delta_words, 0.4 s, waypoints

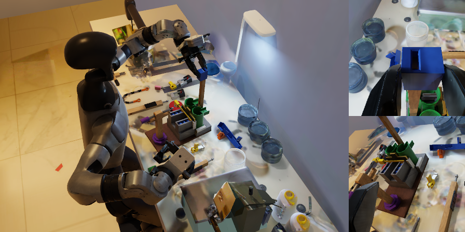R 23 787 564, 39 31 87, 74 46 -50, 72. L 93 767 885, 45 50 -74, -86 1 -51, 29. Camera 1028, 0 75 67, 100 0 0

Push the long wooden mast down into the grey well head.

R right 0 tipaway 0 close 1 L down 10 tipaway 0 close 29
